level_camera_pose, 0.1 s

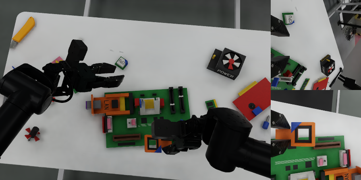R 101 1076 163, -34 94 -5, -2 4 100, 23. L -63 1042 392, 75 59 30, 56 -32 -77, 45. Camera 1158, 0 95 31, 100 0 0
R525769291466594495498504600023 L484761348575559530556468423045

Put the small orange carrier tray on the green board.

R526773287479598497491502600011 L485763353564569535565477427044
